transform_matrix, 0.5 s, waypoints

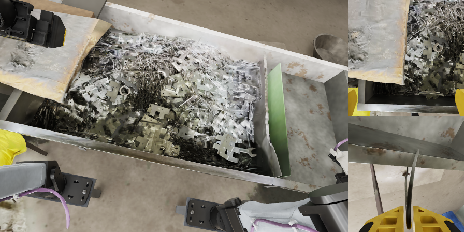R 141 -604 224, -11 -40 -91, 32 -88 35, 4. L 278 299 415, 50 2 -87, 2 -100 -1, 93. Camera 0 5 752, 43 -8 -90, 17 -97 17
right matrix: 0.942 0.318 -0.107 0.141 0.252 -0.882 -0.399 -0.604 -0.221 0.349 -0.911 0.224; gripper: 0.004
left matrix: 0.867 0.020 0.498 0.278 0.013 -1.000 0.017 0.299 0.498 -0.008 -0.867 0.415; gripper: 0.093

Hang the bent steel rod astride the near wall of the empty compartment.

right matrix: 0.944 0.328 -0.037 0.150 0.329 -0.944 0.014 -0.592 -0.031 -0.026 -0.999 0.147; gripper: 0.000
